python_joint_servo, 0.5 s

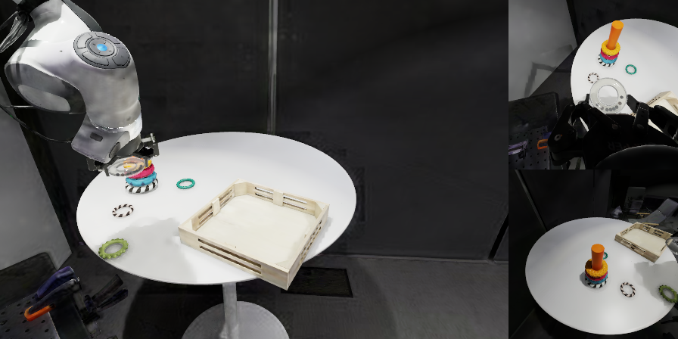R joints 2 -12 13 -158 70 145 61, 394 174 199, 16 55 -82, 97 -26 1, 83. Camera 184 -484 528, 61 64 -48, 72 -69 -1
arm.servo_j([0.039, -0.218, 0.231, -2.762, 1.225, 2.538, 1.069])
arm.gripper.move(0.083)

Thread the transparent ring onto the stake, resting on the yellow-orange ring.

arm.servo_j([0.083, -0.153, 0.301, -2.568, 1.004, 2.397, 1.194])
arm.gripper.move(0.042)
